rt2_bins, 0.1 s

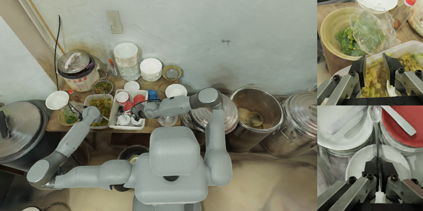R 467 223 40, 30 44 -84, 89 -45 9, 6. L 468 584 137, 45 55 -70, 88 -40 25, 25. Camera -144 43 1189, 52 0 -85, -3 -100 -1

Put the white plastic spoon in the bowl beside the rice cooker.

0 128 128 128 128 128 128 255 125 119 127 129 129 126 189
